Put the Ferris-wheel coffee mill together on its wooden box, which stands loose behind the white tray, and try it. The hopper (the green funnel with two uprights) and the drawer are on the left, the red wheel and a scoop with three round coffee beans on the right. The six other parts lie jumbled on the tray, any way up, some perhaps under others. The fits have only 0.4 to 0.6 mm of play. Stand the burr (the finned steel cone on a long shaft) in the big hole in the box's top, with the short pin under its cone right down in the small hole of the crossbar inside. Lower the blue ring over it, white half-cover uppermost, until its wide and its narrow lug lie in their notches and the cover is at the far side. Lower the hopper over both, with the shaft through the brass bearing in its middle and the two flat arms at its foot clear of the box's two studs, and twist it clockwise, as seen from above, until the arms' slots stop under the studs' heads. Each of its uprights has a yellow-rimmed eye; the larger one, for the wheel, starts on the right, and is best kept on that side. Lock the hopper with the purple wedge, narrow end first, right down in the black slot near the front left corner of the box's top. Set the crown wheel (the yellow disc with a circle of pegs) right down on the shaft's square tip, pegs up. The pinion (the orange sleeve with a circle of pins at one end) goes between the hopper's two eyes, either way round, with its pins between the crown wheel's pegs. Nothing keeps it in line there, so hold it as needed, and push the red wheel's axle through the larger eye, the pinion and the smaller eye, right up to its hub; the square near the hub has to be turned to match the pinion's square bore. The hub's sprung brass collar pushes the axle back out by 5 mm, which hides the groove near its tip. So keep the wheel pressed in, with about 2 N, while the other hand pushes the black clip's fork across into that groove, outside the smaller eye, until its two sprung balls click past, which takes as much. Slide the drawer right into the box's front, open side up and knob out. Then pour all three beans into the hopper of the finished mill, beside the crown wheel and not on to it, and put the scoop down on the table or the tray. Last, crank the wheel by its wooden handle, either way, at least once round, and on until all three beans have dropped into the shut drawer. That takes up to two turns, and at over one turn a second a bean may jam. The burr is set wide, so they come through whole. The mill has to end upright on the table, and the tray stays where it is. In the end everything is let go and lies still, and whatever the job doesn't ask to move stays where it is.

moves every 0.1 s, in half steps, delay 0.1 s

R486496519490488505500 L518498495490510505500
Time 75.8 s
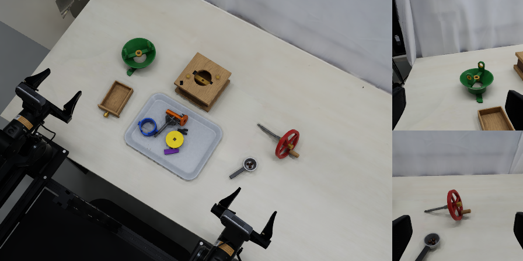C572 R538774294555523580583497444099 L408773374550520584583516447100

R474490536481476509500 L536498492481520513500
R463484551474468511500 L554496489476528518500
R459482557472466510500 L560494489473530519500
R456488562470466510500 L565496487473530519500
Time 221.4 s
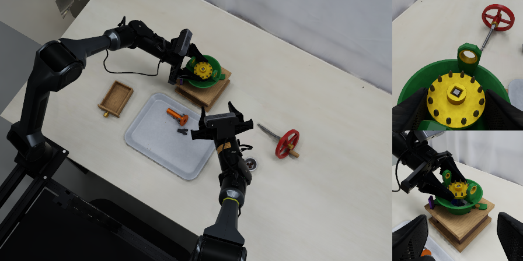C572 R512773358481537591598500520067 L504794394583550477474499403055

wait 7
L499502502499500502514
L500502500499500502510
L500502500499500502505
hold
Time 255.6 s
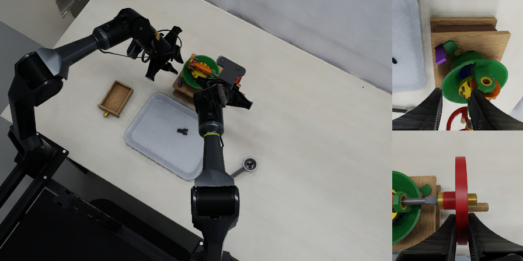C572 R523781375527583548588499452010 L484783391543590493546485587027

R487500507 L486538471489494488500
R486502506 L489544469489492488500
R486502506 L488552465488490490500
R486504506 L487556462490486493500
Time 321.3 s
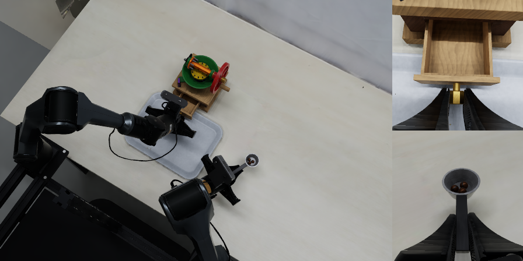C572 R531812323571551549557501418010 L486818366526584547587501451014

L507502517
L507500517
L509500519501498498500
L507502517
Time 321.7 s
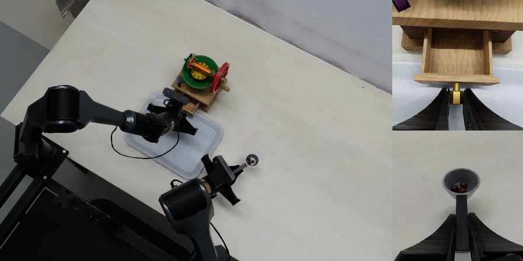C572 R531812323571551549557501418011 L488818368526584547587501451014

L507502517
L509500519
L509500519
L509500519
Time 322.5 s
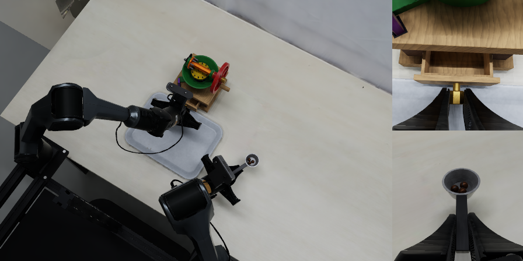C572 R531812323571551549557501418011 L490818372526584548588501452014

L507500517
L507500517
L509500519
L509500518
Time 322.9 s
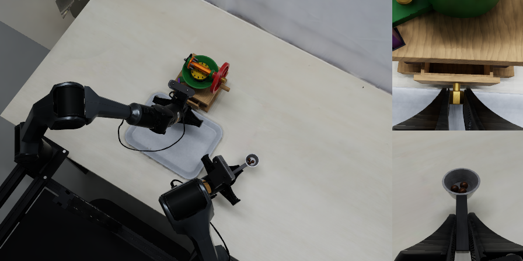C572 R531812323571551549557501418011 L491818375526584548588501452014

L509500518
L509500518
L508500515
L506500514
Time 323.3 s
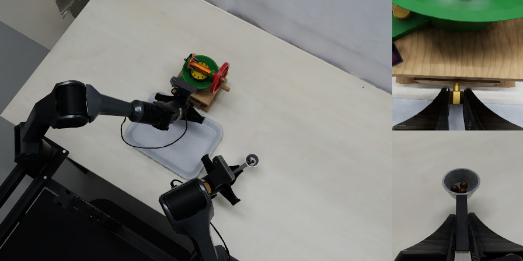C572 R531812323571551549557501418011 L493818377526584548588501452014

L505500512
L503500509
L503500509
L503500509
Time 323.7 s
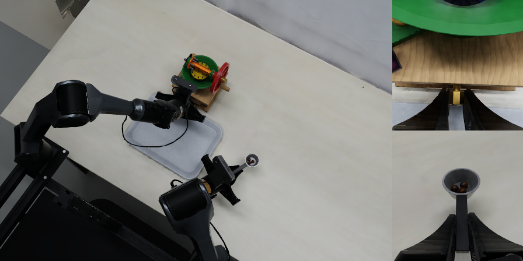C572 R531812323571551549557501418011 L493818378525584548588501452014

L503500509
L503500509
L502500507
L502500507
L502500507
L501498504500500500490
L499498502
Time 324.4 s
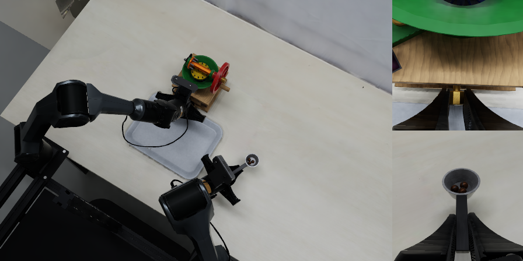C572 R531812323571551549557501418011 L493818378525584548588501452014

L501498503500502500513
L501498503501502498513
L502498501501502498510
L502500494
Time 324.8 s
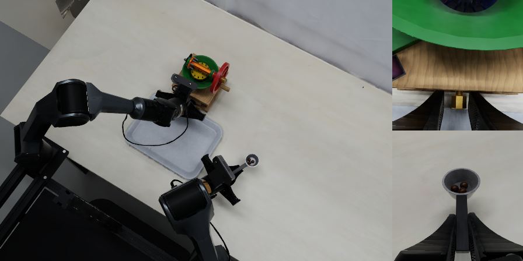C572 R531812323571551549557501418011 L493818379525584548588501452025

L500500494
L500500494
L495476488
L489452482
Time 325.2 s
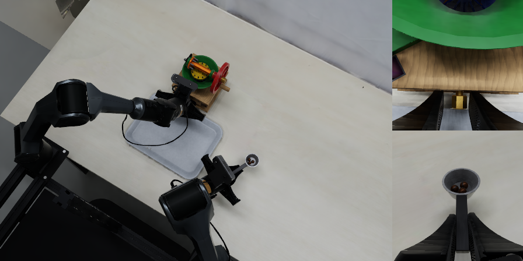C572 R531812323571551549557501418011 L493818379525584548587501451025

L477428487499506497500
L463420491497510495500
L460432494497510497500
R496500505 L456438501500512494500
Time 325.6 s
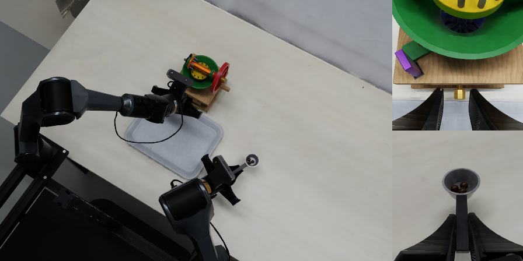C572 R531812323571551549557501418011 L490807378530583547585499448025

R491498508499498502490 L452436506500516492500
R491498510499496504490 L450434507500518487500
R470492528497490510490 L454436513503520484500
R450488547497482518490 L459440517505522483500
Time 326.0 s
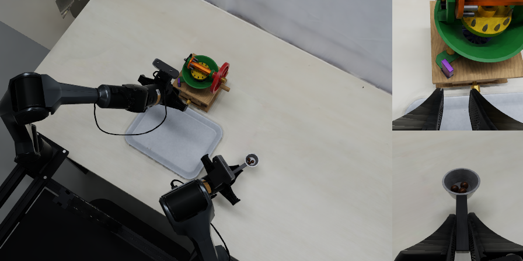C572 R530811323570552550558501418011 L482796380537581545581496441025

R444486554497482518490 L468452515507520483500
R441478555497478518490 L480462517511520485500
R441470557497476518490 L488470519512518483500
R436464560499474518490 L491472522514520483500
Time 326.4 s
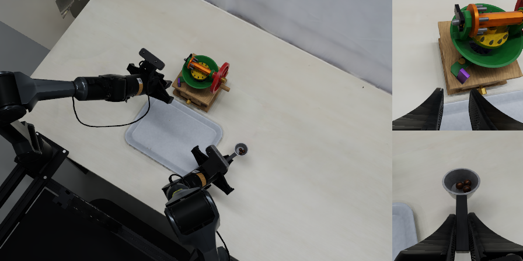C572 R522809331559559555565506424011 L477789384549575544574492433025

R452474546500480513490 L495478517510516486500
R457468543501480511490 L496478513510518486500
R455458545503478511490 L492476512512518487500
R446446552505474512490 L490474512514520483500
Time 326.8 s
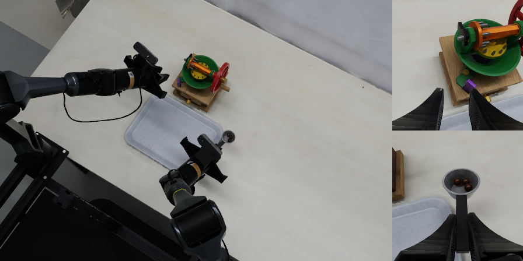C572 R514804338547563561573511433011 L475786388558569544566492426025

R458456541505480510490 L494478506510516486500
R460454540506478508490 L493478502510518486500
R457446543508478509490 L489476501513520485500
R449436549510474509490 L488474498514522483500
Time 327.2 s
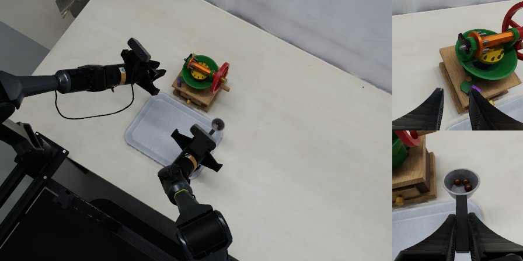C572 R506797344536564568580516442011 L473783390566562543559493419025

R460448540508480507490 L490478497508516488500
R462456547511480505490 L490478491510516486500
R463460560511478504490 L485476487511518485500
R454456574513476504490 L481474486514522483500
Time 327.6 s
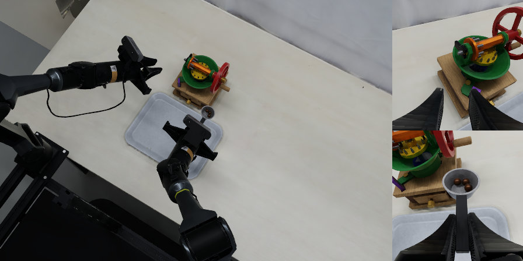C572 R500790350526562574585522452011 L471781391574555539550495413025

R453466584513474500490 L479472481514522483500
R455478584511474499490 L480474475514522483500
R461488578509476499490 L482476476511520485500
R467490567508480500490 L488478479510518486500
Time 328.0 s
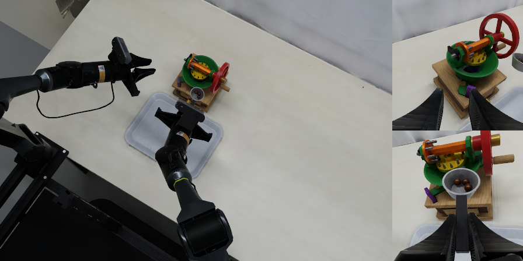C572 R493786362516557580590525464011 L467778388582546534540497408025

R478492545506488500490 L493482483507512492500
R482498536506490500490 L495486484504508493500
R487504534504492499490 L494488486504506493500
R487506536504490499490 L493490487504506493500
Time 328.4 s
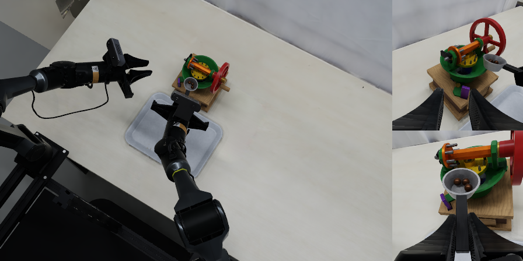C572 R490786369511555583592526471011 L465776386586542530533499406025

R488504532504492501490 L495490488504506493500
R489502528504492501490 L497488491502506494500
R490498524504494501490 L499490491502504494500
R494502519 L499492491
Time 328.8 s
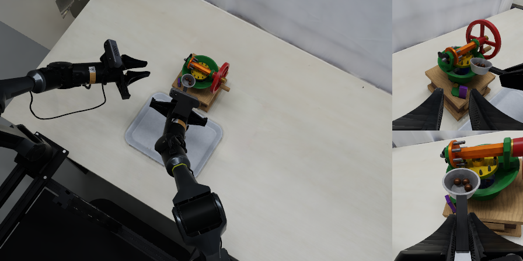C572 R489788372508555583593526474011 L464775385587539528531500405025

R495506515 L500492494
R496510511 L501492496
R499504510 L501492498
R501500509 L501492498
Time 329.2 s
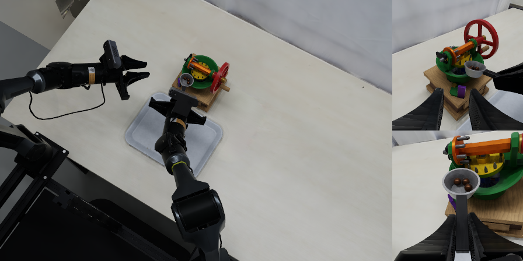C572 R487790373506554584593527475011 L464775385588539527530500404025

R504498508 L501492498
R504498508 L501494498
R504498508
R504498508
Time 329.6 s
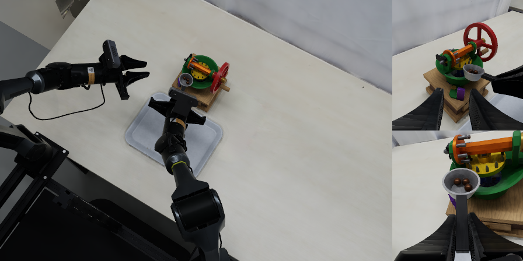C572 R487790373506554584593527476011 L464774385588538528530500405025

R504496508
R502494507
R501494504
R499496504
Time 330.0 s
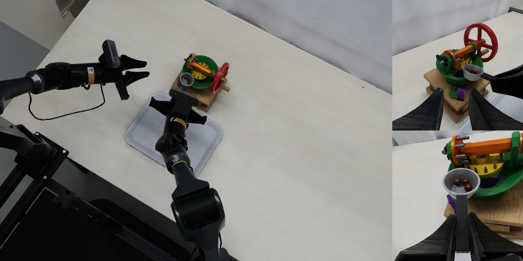C572 R488790374506554584593527476011 L464774385588538528530500405025

hold
hold
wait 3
R500496500502500515490
R500494500503500530490
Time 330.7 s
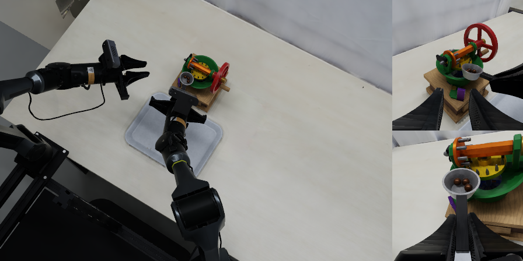C572 R488790374506554584593527476011 L464774385588537528530500405025

R497494497503500539490
R494496492502498542490
R492498491501498538490
R495500490501498538490
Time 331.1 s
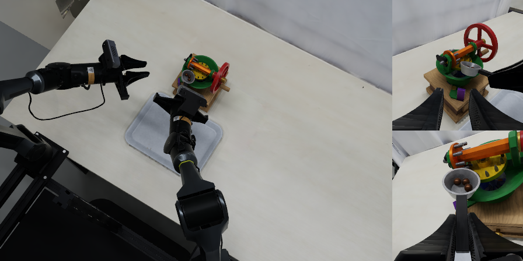C572 R488789375497551586585546476011 L464774385588537528530500405025

R497500491500496535490
R499500491500496535490
R499500491501496538490
R499498491503498539490
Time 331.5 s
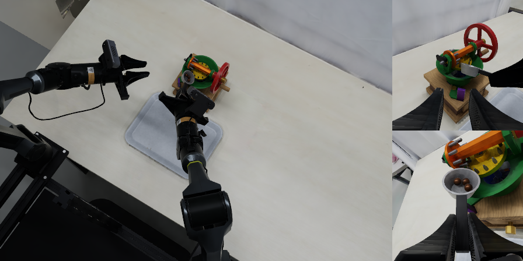C572 R489789375486549586574562476011 L464774385588537528530500405025

R498496493503498543490
R500494494505498545490
R500498494503496543490
R500502494503496539490
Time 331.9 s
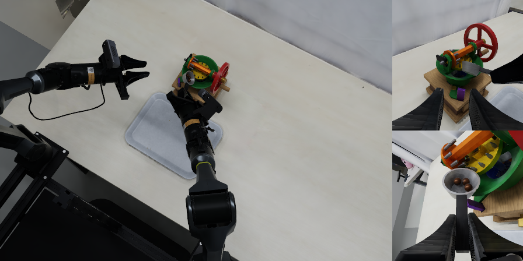C572 R489788375476543587558578477011 L464774385588537528530500405025

R500502494502496534490
R500502494503498532490
R500500494503498532490
R502500492503498532490
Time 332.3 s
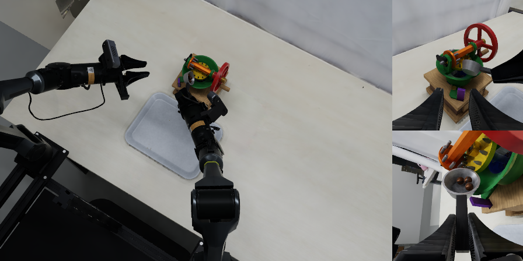C572 R490788375468536588541589479011 L464774385588537528530500405025

R502500492501498530490
R502500492502498528490
R502500494502498526490
R502500492501498525490
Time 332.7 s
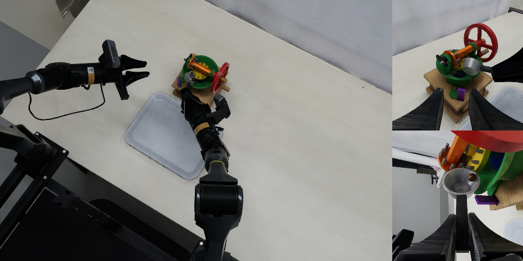C572 R491787375462529588526594481011 L464774385588537528530500405025

R502500492501500525490
R502500492501500525490
R502502494500500519490
R502502494502500515490
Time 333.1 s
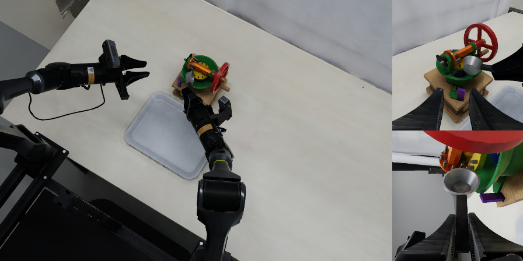C572 R492787375459522588513597482011 L464774385588537528530500405025

R500504494500500508490
R500504494
R500504494
R500504494
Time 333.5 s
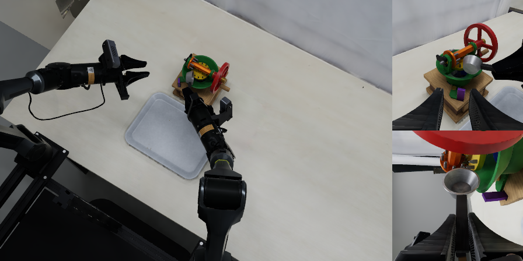C572 R492787375458520588509598482011 L464774385588537528530500405025

R500504494
hold
hold
hold
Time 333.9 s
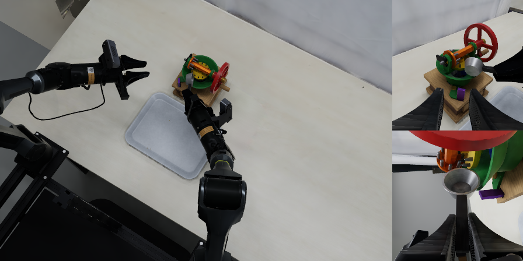C572 R492787374457521588508598481011 L464774385588537528530500405025

hold
R496500492507496485490
R491502482511492470490
R487502475515490459490
R483500474516488455490
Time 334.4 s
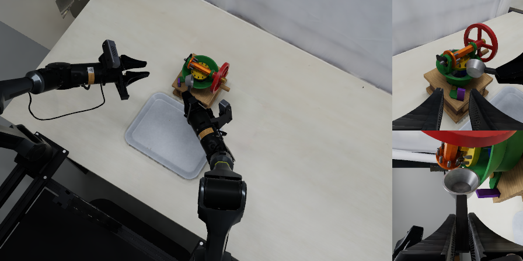C572 R491788372457522588517597484011 L464774385588537528530500405025

R480502475516488455490
R482508476516488455490
R484512476515488452490
R488514477515488452490
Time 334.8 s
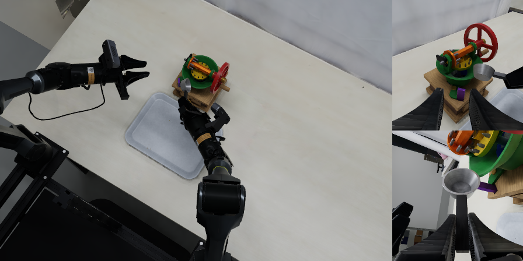C572 R489789368456524586541591496011 L464774385588537528530500405025

R488518479515488452490
R489522482512488454490
R489526482510488453490
R491528482510486453490
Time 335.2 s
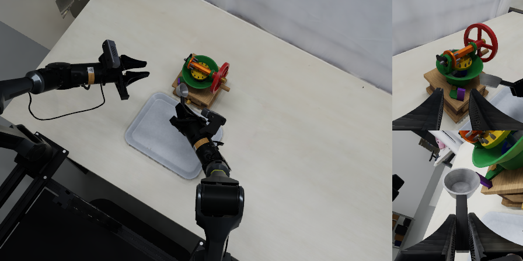C572 R487791364455528585563578507011 L464774385588537528530500405025

R491532482510486453490
R492534485510486453490
R492540485510484453490
R492546485508484452490
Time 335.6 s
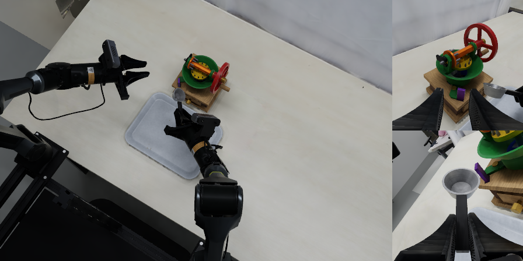C572 R486795362455532584579559519011 L464774385588537528530500405025

R494552486506484454490
R494554486506482454490
R495558488506482454490
R495558488504482453490
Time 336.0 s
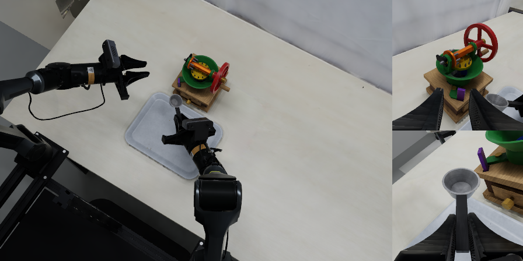C572 R485801360456538581588536531011 L464774385588537528530500405025

R495562488504480453490
R497564491503480455490
R498548493501486469490
R497542497501490475490
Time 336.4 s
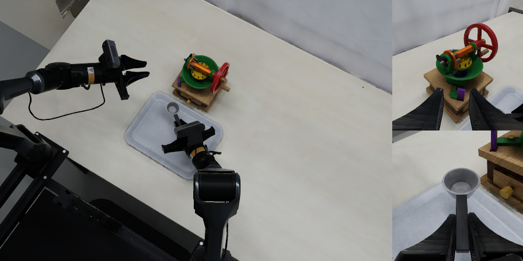C572 R485810358456545578589513543011 L464774385588537528530500405025

R498538499501492482490
R497536501501492482490
R497526503502494486490
R496518505502496492490
